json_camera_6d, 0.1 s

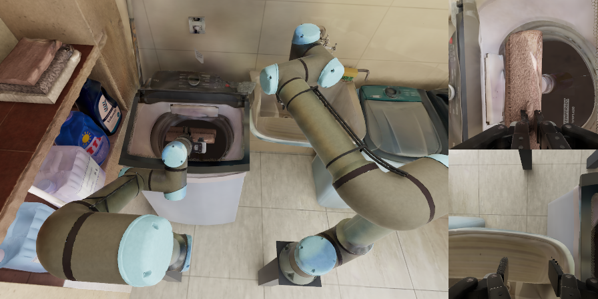R 264 -172 971, 7 53 85, -100 0 8, 51. L -152 -44 1063, 2 -20 98, -5 98 20, 10. Camera 1059, 2 -52 -85
{"right": {"position": [0.264, -0.172, 0.971], "rotation": [-0.046, 0.849, -0.527, -0.996, -0.001, 0.084], "gripper": 0.051}, "left": {"position": [-0.152, -0.044, 1.063], "rotation": [0.999, 0.049, -0.010, -0.046, 0.979, 0.200], "gripper": 0.010}}

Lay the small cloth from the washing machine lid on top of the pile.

{"right": {"position": [0.264, -0.172, 0.971], "rotation": [-0.046, 0.849, -0.526, -0.996, -0.001, 0.085], "gripper": 0.050}, "left": {"position": [-0.152, -0.056, 1.057], "rotation": [0.999, 0.051, -0.007, -0.047, 0.955, 0.293], "gripper": 0.000}}
